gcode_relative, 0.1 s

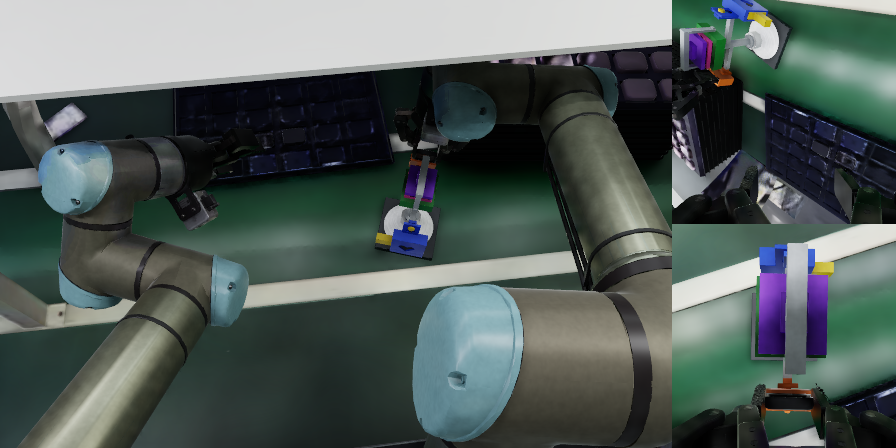R 597 -217 186, -5 3 -100, 32 95 1, 39. L 552 98 295, 50 -50 -71, -8 79 -61, 65. Camera 72 2 1024, 43 -5 -90, -11 -99 0

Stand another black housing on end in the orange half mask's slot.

T1 G91 G1 X0.3 Y-0.1 Z-1.1 A0.0 B0.0 C0.0 S29.4
T2 G91 G1 X0.0 Y0.0 Z0.0 A0.0 B0.0 C0.0 S64.5
